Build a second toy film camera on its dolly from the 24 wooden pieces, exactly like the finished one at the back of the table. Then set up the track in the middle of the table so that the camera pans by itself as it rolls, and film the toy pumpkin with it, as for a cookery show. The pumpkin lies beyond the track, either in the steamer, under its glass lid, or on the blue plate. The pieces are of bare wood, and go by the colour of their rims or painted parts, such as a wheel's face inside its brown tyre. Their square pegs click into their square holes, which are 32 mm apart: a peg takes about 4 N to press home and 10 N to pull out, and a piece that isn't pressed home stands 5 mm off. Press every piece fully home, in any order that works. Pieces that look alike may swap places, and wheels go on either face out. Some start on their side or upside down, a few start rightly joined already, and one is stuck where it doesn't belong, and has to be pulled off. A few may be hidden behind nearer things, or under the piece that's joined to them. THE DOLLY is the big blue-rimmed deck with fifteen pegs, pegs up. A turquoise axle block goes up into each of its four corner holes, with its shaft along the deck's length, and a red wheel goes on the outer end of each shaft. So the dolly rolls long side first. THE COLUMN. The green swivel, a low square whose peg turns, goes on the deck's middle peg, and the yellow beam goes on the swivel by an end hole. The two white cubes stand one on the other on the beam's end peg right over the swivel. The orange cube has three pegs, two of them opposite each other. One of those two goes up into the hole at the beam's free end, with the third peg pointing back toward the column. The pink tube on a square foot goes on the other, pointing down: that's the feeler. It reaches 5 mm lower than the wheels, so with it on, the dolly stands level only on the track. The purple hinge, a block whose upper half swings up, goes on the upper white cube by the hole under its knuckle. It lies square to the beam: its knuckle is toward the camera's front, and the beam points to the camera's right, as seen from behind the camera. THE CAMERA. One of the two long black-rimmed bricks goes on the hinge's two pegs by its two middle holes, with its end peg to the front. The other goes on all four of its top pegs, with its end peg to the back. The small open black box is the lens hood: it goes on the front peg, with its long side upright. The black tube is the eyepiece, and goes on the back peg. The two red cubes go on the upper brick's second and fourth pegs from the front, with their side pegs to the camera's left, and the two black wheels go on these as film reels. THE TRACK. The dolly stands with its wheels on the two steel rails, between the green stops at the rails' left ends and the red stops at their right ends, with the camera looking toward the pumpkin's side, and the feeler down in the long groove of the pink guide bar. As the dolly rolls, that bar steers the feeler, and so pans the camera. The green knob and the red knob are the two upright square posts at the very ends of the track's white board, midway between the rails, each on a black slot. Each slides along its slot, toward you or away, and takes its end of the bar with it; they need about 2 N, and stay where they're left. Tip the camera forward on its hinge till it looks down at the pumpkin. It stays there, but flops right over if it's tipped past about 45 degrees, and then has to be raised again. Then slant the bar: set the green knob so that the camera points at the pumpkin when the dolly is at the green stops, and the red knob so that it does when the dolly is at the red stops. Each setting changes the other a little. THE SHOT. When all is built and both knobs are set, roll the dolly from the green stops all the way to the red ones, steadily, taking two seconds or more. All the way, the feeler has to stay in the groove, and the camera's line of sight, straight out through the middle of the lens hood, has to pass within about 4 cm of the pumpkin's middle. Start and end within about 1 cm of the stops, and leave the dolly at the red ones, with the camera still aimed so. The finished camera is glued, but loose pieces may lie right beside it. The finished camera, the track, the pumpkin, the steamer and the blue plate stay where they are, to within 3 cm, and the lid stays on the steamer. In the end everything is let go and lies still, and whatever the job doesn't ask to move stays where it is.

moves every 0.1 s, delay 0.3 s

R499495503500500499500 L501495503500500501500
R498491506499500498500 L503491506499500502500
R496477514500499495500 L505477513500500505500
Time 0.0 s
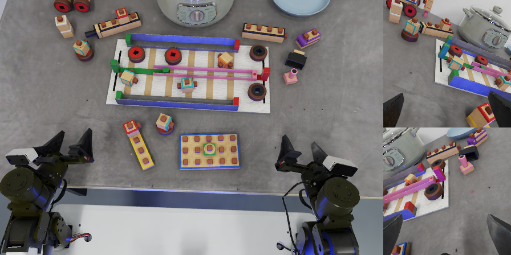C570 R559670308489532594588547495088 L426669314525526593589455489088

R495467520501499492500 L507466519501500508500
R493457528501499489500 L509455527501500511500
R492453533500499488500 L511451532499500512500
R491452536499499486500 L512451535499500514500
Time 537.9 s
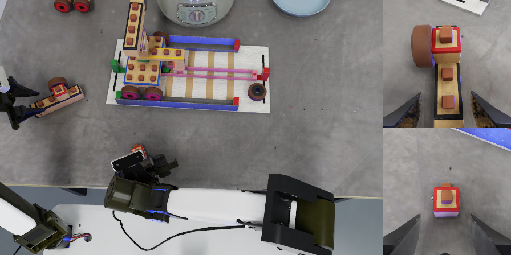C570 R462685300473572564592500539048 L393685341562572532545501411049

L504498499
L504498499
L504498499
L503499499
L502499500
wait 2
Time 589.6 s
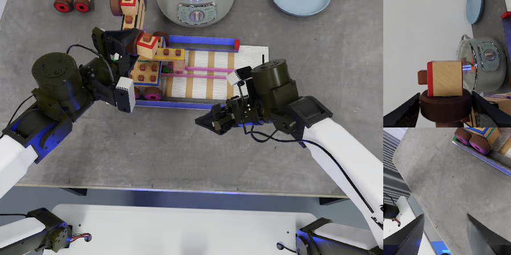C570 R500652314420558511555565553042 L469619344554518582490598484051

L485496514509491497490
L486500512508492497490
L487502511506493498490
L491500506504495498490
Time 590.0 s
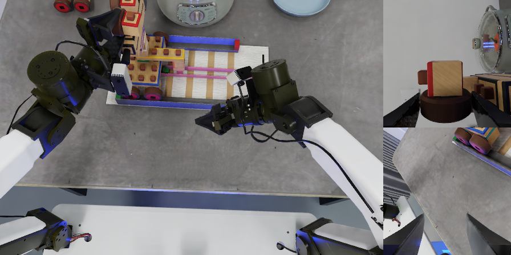C570 R500652314420558511555565553042 L463614351542503591497600498051

L493503504503496499490
L494507504502496499490
L494509504502496499490
L494506503502497499490
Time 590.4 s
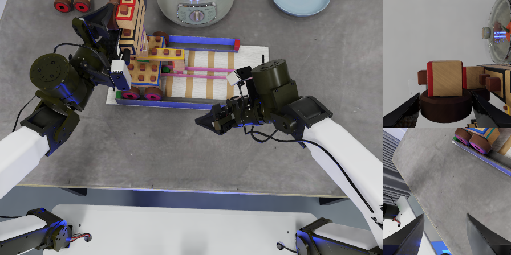C570 R500652314420558511555565553042 L460615354537496593500600504051

L495506502501497499490
L497508502
L497507501
L497504501
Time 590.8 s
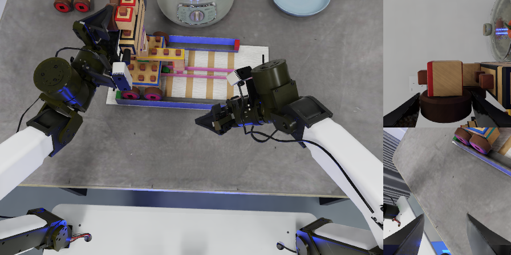C570 R500652314420558511555565553042 L459617355535494593501600507051

L497502501
L497502501
L497502501
L497503501
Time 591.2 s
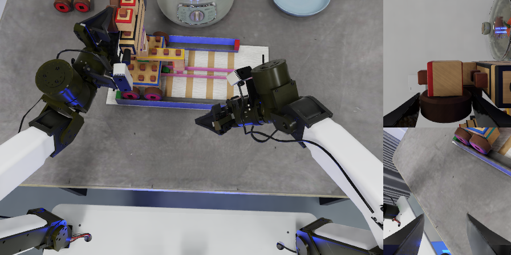C570 R500652314420558511555565553042 L459618356535494594501600507051

L498503500
hold
hold
hold
L498501500
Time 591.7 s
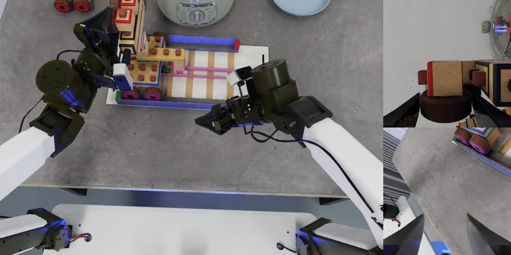C570 R500652314420558511555565553042 L458619356534494594501600507051

L498502499499499500490
L499503499498498500490
L498504499498498500490
L499505499
L500504499
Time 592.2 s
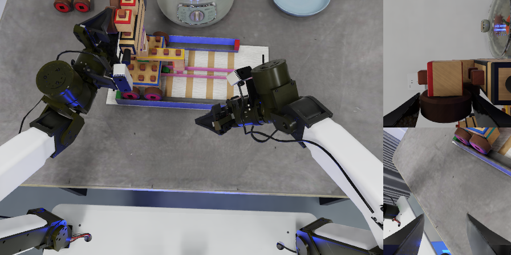C570 R500652314420558511555565553042 L458619356533494594500600506051

L500503499
hold
hold
hold
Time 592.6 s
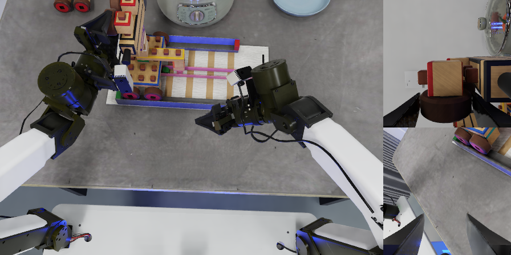C570 R500652314420558511555565553042 L457620356531495595500600505051

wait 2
L501501500
L501502500500500499490
L500503500
L500505500
L500505501499500500490
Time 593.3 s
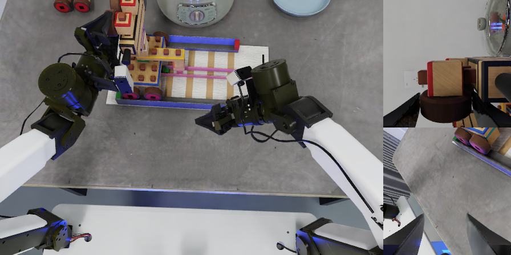C570 R500652314420558511555565553042 L457621355531495595500600505051

L500505501
L500507501
L500508501
L501509501497500501490
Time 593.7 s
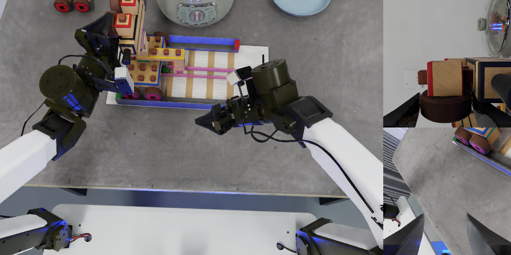C570 R500652314420558511555565553042 L457621355531495595501600505051

L501507501
L500504501
L500504501
L501504501
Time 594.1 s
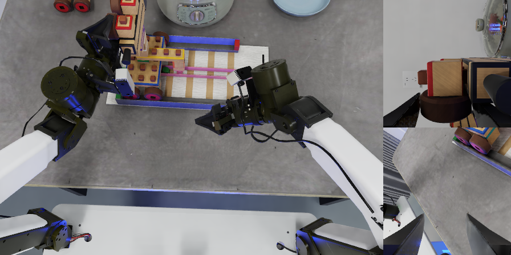C570 R500652314420558511555565553042 L458623355531495595502600505051

L501504502
L500504504
L499504503
L498504501
L497504500
L498505498
L500504498
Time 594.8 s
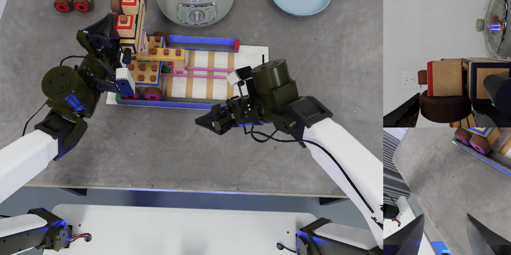C570 R500652314420558511555565553042 L458623355532495595502600504051

L502504499
L503504501
L503504502
L502503503
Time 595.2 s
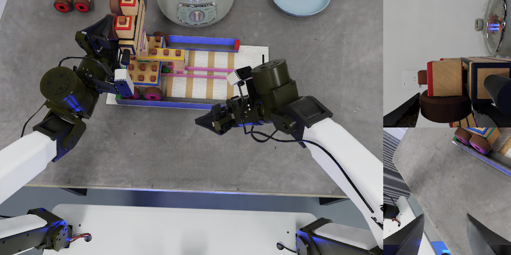C570 R500652314420558511555565553042 L457623355531496595502600504051

L501504505
L499504504
L498504502
L499505501
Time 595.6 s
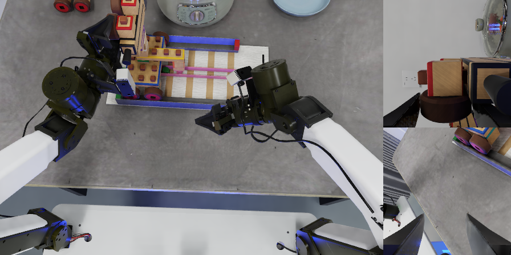C570 R500652314420558511555565553042 L458623355531495595502600504051

L500506499
L500509500497500502490
L499512501496500503490
L500512501496500503490
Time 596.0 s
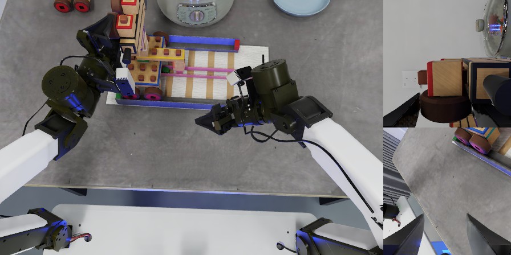C570 R500652314420558511555565553042 L458623355531495595502600505051

L501515501495500503490
L500518501495500504490
L500519502494500504490
L501521502493500504490
L501524502493500504490
L500525502492500505490
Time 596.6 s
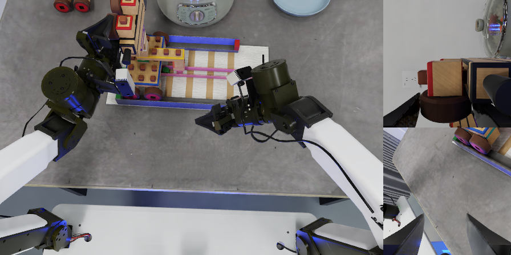C570 R500652314420558511555565553042 L458623355531495595502600505051

L500527502492500505490
L501530502491500506490
L501530502491500506490
L501531503490500506490
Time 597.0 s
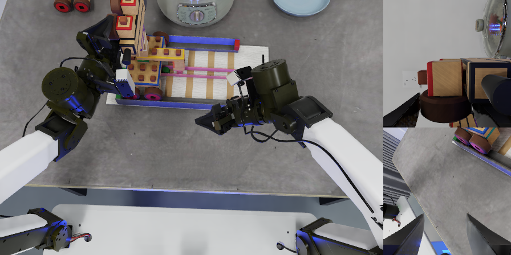C570 R500652314420558511555565553042 L458623355531495595502600505051

L501534503489500506490
L501535502488500506490
L501537502488500507490
L500540502487500507490
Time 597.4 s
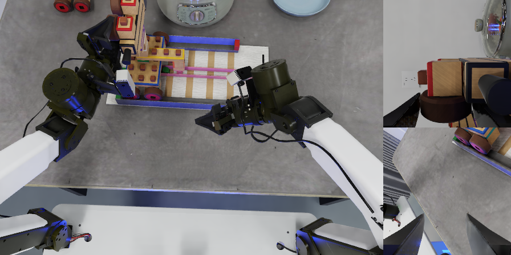C570 R500652314420558511555565553042 L458624355531495595502600505051

L500500500500500500490
L500500500
L500507501
L500507501
L500506502497500502490
L500506503496500502490
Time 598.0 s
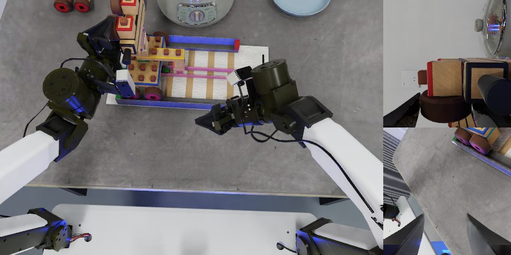C570 R500652314420558511555565553042 L458624355531495595502600505051

L501505504494500502490
L501504505492500502490
L500505507490500502490
L499506508489500502490
L499505508489500502490
L499505508489499502490
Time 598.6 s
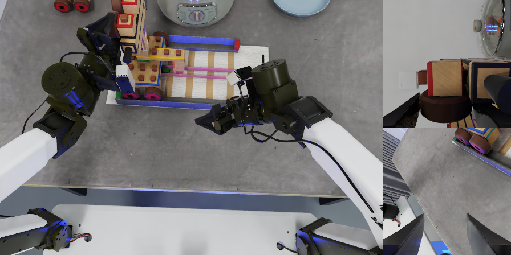C570 R500652314420558511555565553042 L458623356532499595502600500051

L499504508489499501490
L498504508489499501490
L498503508489499501490
L498503508490500502490
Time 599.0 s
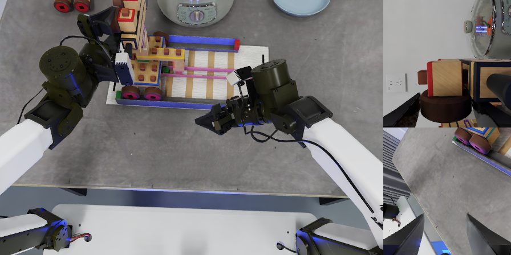C570 R500652314420558511555565553042 L459622359532510594500599489051

L499503508490500502490
L499504508489499501490
L498505508489499501490
L498505508489500501490
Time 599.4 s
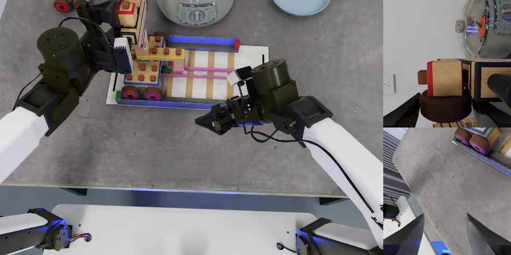C570 R500652314420558511555565553042 L459620361532520593500598479051

L498506505493500501490
L498506505493500502490
L498505506491499502490
L498507505492499502490
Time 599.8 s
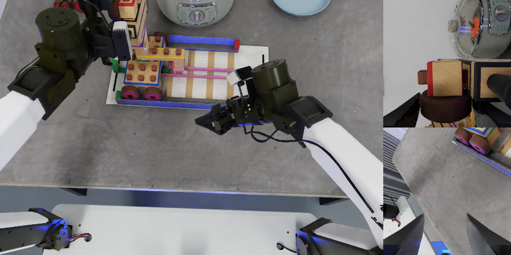C570 R500652314420558511555565553042 L459619364531529590499595469051

L498507504493500501490
L498506505493500501490
L498507504493500501490
L499507503494500501490
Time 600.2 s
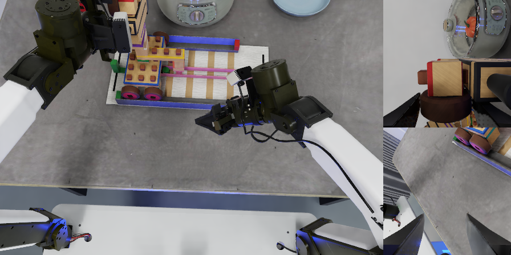C570 R500652314420558511555565553042 L459619366531535588499593463051

L498507502495499501490
L498508501497499502490
L498508500497500502490
L498507500497500502490
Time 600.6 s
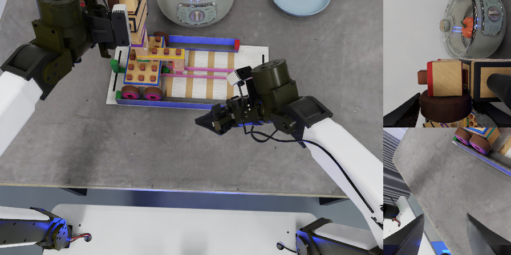C570 R500652314420558511555565553042 L459618367531540586499591459051

L498508500497500502490
L498508500
L498508501
L498508501
L498507500
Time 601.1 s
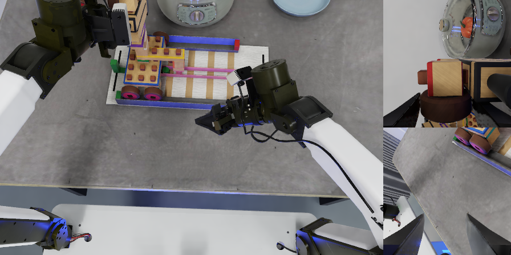C570 R500652314420558511555565553042 L459618367531540586499591458051

L498508500
L498508501
L498508501
L499507500
L498508501
L498508501
L499507501
L498507501
L498508500
L498508500
L498508500
L498508500
L498507500
L498507500
L499507500
L499507500
L499506499499499501490
L499506499500499501490
L498504497503500501490
L498503495505500501490
L499503493507500501490
L499503493508499500490
L499503493509499500490
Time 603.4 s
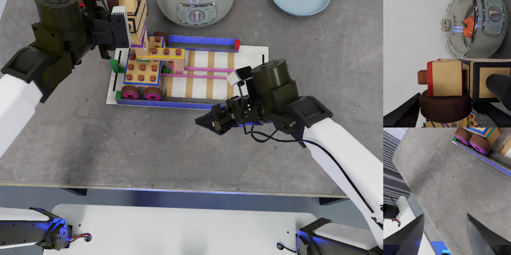C570 R500652314420558511555565553042 L459619367531538587499592460051

L499504493509499501490
L499505493508499501490
L500506492508500501490
L499506492508500501490
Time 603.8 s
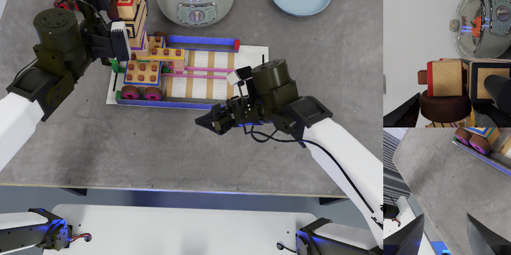C570 R500652314420558511555565553042 L458619363531526591501596472051

L499505492508500501490
L499505493508499501490
L499505493509499501490
L499505493508499500490
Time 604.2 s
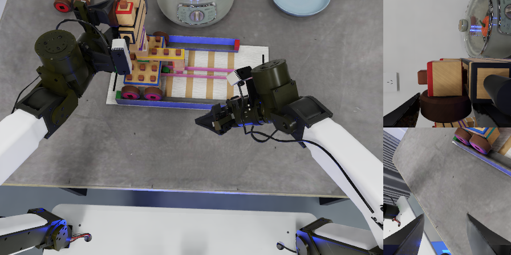C570 R500652314420558511555565553042 L458620360531515594501599483051

L499505494508499500490
L498503496506499501490
L498503496505499501490
L499504496506499500490
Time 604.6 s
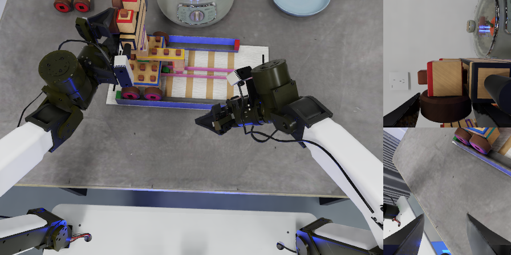C570 R500652314420558511555565553042 L458622357532504595502600495051

L499503496505499500490
L498502498503499501490
L499502499
L500502500
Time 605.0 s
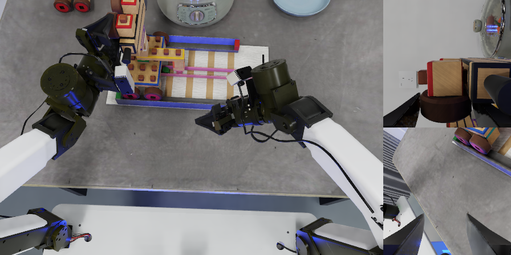C570 R500652314420558511555565553042 L458623355532497595503600503051

L500502500
L500502500
L500502500
L500502500
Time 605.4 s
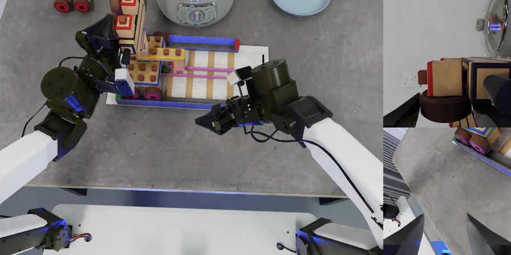C570 R500652314420558511555565553042 L457623355531495595503600505051

L500502500
L500502500
L500502500
hold
hold
L500502500
L500502500
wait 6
L500507501498500502490
L500513501496501503490
L500517501495501504490
L501522501494501506490
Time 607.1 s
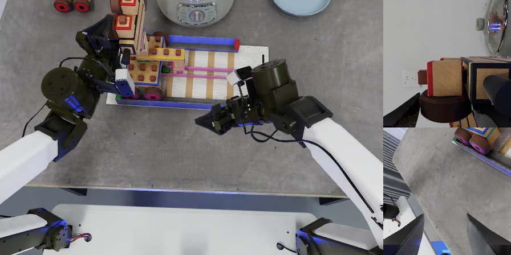C570 R500652314420558511555565553042 L457623355531495595502600505051

L501527501492501506490
L500530501491500505490
L500533502491500504490
L500537503490500504490
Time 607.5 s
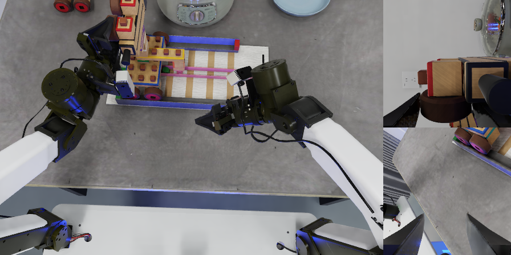C570 R500652314420558511555565553042 L457624355532496595500600505051

L500538503490500506490
L499540503489500508490
L499540503487500509490
L499540503486499510490
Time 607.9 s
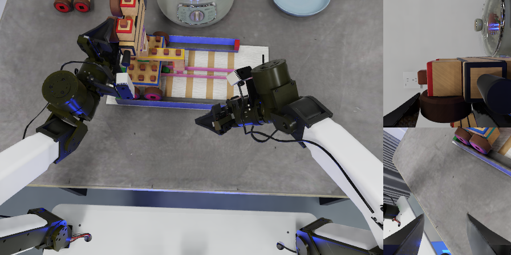C570 R500652314420558511555565553042 L457624354532494595500600507051

L498540503484499510490
L498541502483499509490
L498541502483499508490
L498541502484499506490
